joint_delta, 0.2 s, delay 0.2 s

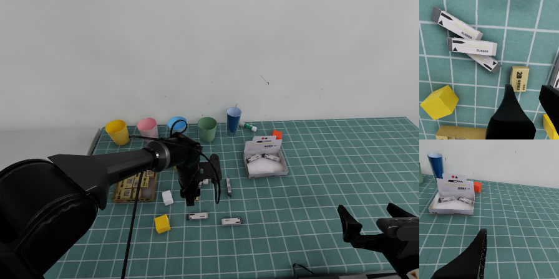R joints -5 1 0 -1 23 -7, 177 -318 177, 93 -10 -35, -5 -99 15, 100. L joints -36 109 -70 2 52 48, 298 93 53, 1 -1 -100, -100 -7 -1, 38. Camera 25 49 603, 66 -3 -75, -3 -100 1

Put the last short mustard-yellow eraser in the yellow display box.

L501525511503471494501
